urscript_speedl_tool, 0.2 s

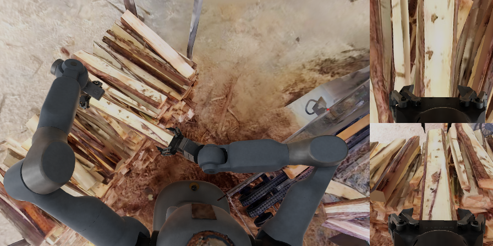R -104 973 162, -67 64 37, 48 0 88, 87. L -408 951 337, -16 98 9, -49 0 -87, 88. Camera 1937, 0 97 23, 100 0 0

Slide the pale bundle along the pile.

speedl(in_tool([0.090, 0.004, 0.108, 0.00, 0.00, 0.00]), a=5) # right
rq_move(39) # right
speedl(in_tool([0.005, -0.001, 0.037, 0.00, 0.00, 0.00]), a=5) # left
rq_move(38) # left
